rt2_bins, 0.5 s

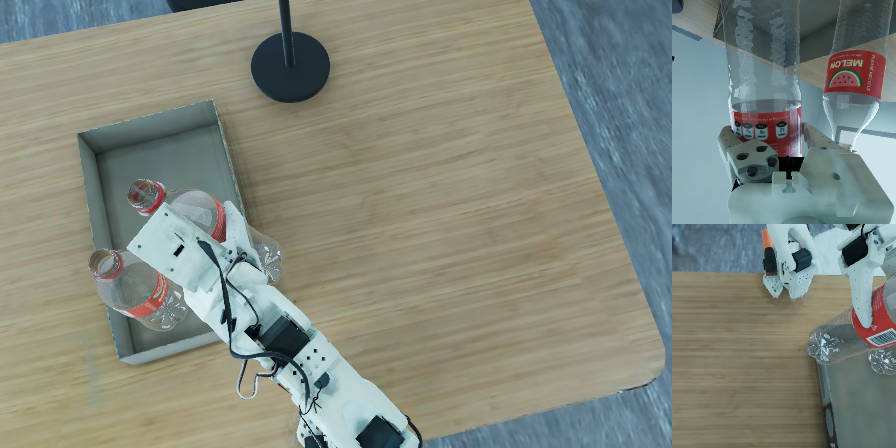R 183 102 222, 77 46 -45, -58 80 -18, 60. Camera -19 18 810, 30 -9 -95, -25 -97 1

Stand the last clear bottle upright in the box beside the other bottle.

0 120 137 129 167 116 132 134
